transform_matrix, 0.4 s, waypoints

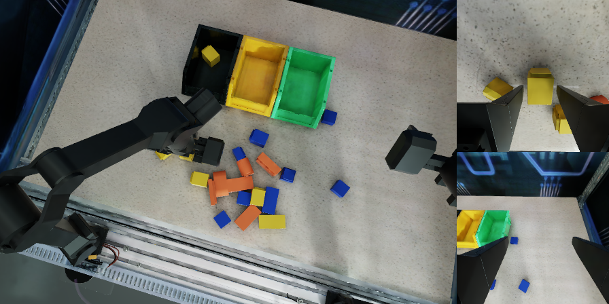R 352 -302 289, 75 3 -66, 2 -100 -2, 86. L 266 139 33, 0 -1 -100, 1 -100 1, 45. Camera 150 0 750, 19 5 -98, 26 -97 0
right matrix: 0.659 0.023 0.751 0.352 0.001 -1.000 0.029 -0.302 0.752 -0.018 -0.659 0.289; gripper: 0.086
left matrix: 1.000 0.007 -0.003 0.266 0.007 -1.000 -0.008 0.139 -0.003 0.008 -1.000 0.033; gripper: 0.045

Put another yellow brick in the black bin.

right matrix: 0.659 0.023 0.752 0.352 0.002 -1.000 0.029 -0.302 0.752 -0.018 -0.659 0.289
left matrix: 1.000 0.006 0.000 0.267 0.006 -1.000 -0.007 0.139 0.000 0.007 -1.000 0.030; gripper: 0.020
